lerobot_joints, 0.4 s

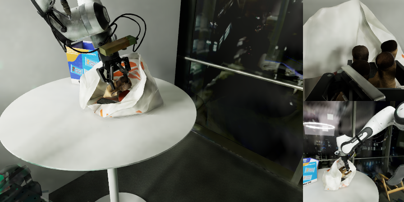R joints -15 15 27 -112 -30 124 -36, 613 43 151, 10 -29 -95, -89 40 -22, 67. Camera -59 -393 481, 82 35 -45, 41 -91 3
{"j1.pos": -14.8, "j2.pos": 14.9, "j3.pos": 26.6, "j4.pos": -111.6, "j5.pos": -30.3, "j6.pos": 124.5, "j7.pos": -35.9, "grip.pos": 76}

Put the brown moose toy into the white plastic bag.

{"j1.pos": -14.7, "j2.pos": 15.0, "j3.pos": 26.4, "j4.pos": -111.8, "j5.pos": -29.5, "j6.pos": 125.2, "j7.pos": -36.3, "grip.pos": 31}
